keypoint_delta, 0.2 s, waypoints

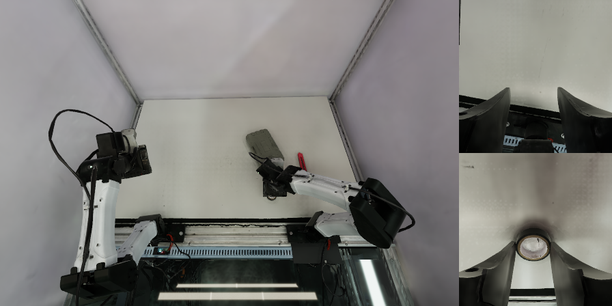R 163 831 285, 1 94 33, 100 -1 1, 41. L -342 647 315, -11 82 56, 98 0 21, 55. Camera 851, -2 86 51, 100 3 0

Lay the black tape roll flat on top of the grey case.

R500496499541499500459500499 L500500500504500501496500499
